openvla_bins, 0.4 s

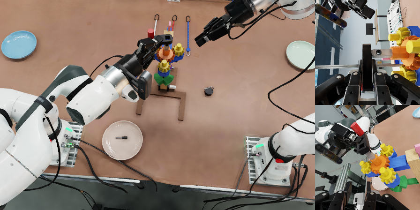R 138 -210 763, -78 54 32, 1 -50 86, 31. L 3 -206 759, 65 -68 34, -5 41 91, 17. Camera 1153, 1 -39 -92

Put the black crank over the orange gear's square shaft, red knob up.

128 128 128 128 128 128 87 128 129 129 128 128 128 0
